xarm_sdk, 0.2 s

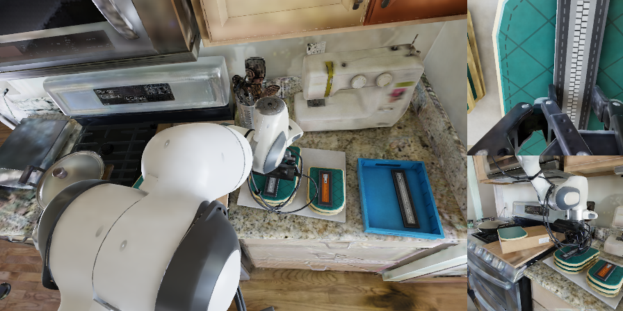R 574 -203 79, 7 -2 -100, 19 98 -1, 41. Camera 142 -205 847, 53 16 -83, 7 -99 -15
arm.set_servo_cartesian([574.3, -202.9, 78.7, -179.7, 3.9, 169.1])
arm.set_gripper_position(401)

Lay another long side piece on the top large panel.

arm.set_servo_cartesian([577.2, -202.0, 80.7, -180.1, 4.7, 168.8])
arm.set_gripper_position(219)
